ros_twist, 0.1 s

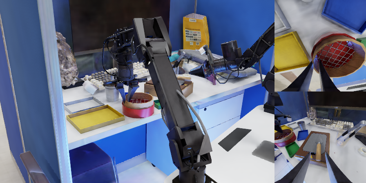R 339 -228 113, 88 36 -31, 38 -93 -1, 41. L 415 111 56, 0 0 -100, -48 -88 0, 15. Camera -255 759 450, 64 -68 -36, -73 -69 0

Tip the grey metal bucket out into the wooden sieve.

right_twist: {linear: {x: 0.000, y: 0.000, z: 0.000}, angular: {x: 0.00, y: 0.00, z: 0.00}}
right_gripper: {position: 0.042}
left_twist: {linear: {x: 0.002, y: 0.005, z: 0.000}, angular: {x: 0.00, y: 0.00, z: 0.00}}
left_gripper: {position: 0.016}
